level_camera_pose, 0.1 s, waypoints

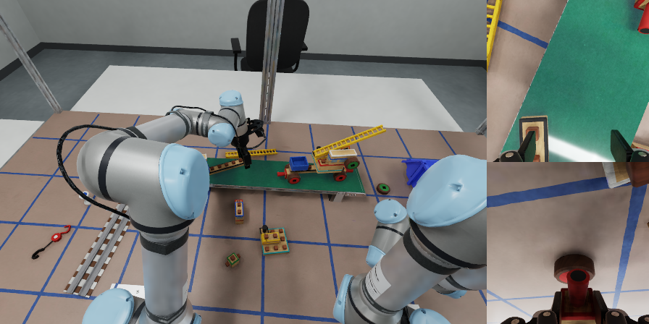R 635 831 325, 71 69 -16, 23 -1 97, 31. L 14 770 703, 16 99 -2, 34 -8 -94, 72. Camera 897, 1 74 67, 100 -1 0
R659708331571569484523499597031 L503692426516599498534492406072

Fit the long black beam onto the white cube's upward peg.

R659707332571568484524499597000 L492690432501600499537499407072
